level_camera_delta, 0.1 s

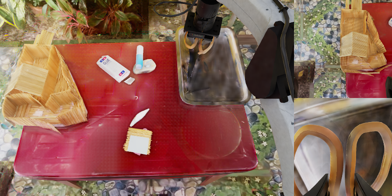R 170 526 474, 7 99 14, 96 -3 -27, 29. L -364 250 223, -2 88 47, 100 1 3, 98. Camera 568, 0 89 45, 100 0 0

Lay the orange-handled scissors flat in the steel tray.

R499516502499500500495 L500500500
